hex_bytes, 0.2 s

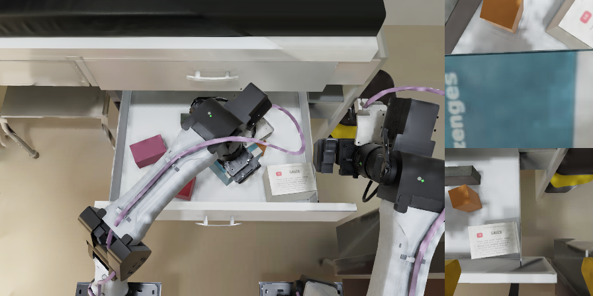R 250 608 228, -1 88 48, 100 1 0, 94. L 29 708 256, 14 98 14, 63 2 -78, 75. Camera 920, 1 93 36, 100 -1 0

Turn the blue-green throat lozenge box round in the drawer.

8008008008008008000007E37FD8DC757852B69A2B
